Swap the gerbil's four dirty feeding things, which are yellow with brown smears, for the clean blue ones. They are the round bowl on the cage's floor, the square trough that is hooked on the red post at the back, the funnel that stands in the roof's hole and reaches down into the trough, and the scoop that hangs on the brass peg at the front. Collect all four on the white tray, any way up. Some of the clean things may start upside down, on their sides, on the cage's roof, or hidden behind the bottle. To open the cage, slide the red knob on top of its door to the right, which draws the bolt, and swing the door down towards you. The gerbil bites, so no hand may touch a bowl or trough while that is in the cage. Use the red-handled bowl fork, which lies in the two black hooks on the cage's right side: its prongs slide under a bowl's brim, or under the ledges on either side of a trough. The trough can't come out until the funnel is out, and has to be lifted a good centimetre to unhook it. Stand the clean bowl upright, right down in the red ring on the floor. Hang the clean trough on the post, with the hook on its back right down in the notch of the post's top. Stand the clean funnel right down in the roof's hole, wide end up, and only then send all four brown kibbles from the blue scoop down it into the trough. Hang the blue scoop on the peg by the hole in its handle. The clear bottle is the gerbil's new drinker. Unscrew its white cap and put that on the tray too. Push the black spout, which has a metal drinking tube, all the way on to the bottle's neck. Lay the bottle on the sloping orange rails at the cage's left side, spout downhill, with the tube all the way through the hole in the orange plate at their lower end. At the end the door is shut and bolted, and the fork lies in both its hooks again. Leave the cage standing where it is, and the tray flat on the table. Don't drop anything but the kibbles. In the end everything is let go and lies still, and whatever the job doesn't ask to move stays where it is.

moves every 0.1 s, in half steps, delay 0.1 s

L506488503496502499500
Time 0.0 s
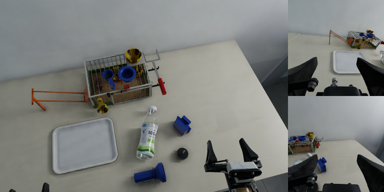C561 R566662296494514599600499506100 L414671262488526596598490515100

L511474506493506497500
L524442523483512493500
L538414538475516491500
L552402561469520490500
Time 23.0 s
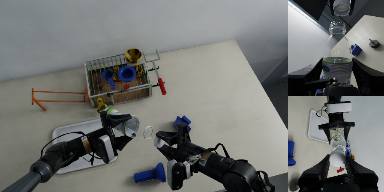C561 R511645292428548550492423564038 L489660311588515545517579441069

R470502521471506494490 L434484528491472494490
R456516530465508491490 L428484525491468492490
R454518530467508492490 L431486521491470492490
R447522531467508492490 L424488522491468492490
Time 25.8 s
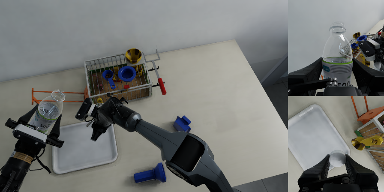C561 R457693323467593516538498592038 L425648317523512597580554474069

R495552495494508489490
R497544493494506489490
R499536494496504489490
R502524492498502491490
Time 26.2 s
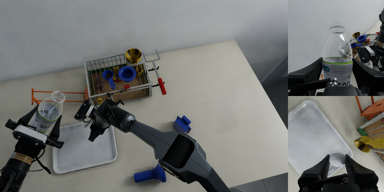C561 R455700324471594515543499590038 L425649316523512597580554474069

R502522490498502491490
R502524490498502491490
R502526492498502491490
R503528493498502489490
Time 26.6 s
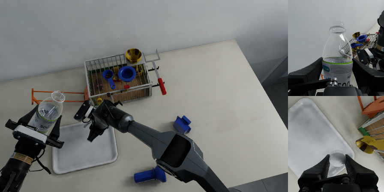C561 R454702324472595515545499589038 L425649316523512597580554474069

R504526491498502489490
R506520491498500491490
R506516491500500492490
R506512491499498494490
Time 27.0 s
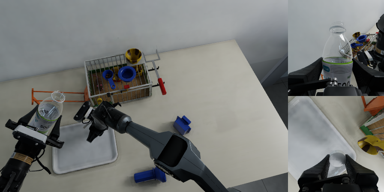C561 R454704324474595514547499588038 L425649316523512597580554474069

R506510491499498494490
R506510491499498494490
R506510491499498494490
R505510493
R505506497
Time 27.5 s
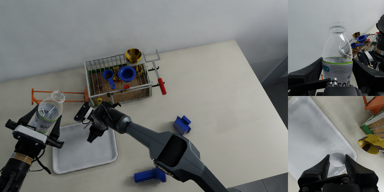C561 R455705323475596514547499588038 L425649316523512597580554474069

R502504498
hold
hold
hold
